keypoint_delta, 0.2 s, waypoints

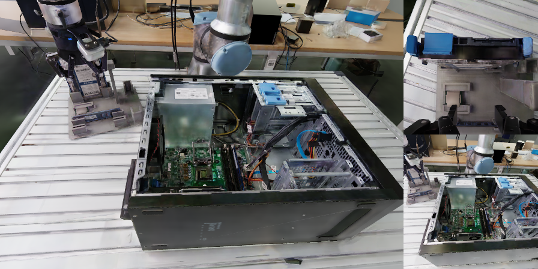R -301 359 544, -3 100 7, 92 0 40, 54. Camera 468, 4 71 71, 100 -6 0

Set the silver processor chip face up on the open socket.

R460545479498499515490499512
